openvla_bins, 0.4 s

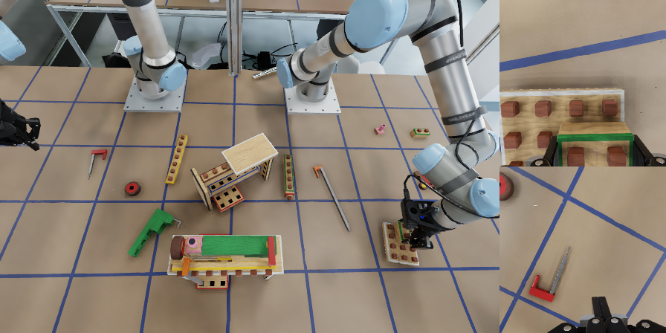R -644 -62 698, -5 50 87, -86 43 -29, 0. L 511 215 773, -4 49 87, 15 -86 49, 64. Camera 809, 4 -50 -87

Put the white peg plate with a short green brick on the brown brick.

128 128 128 128 128 128 0 128 127 127 128 128 128 68
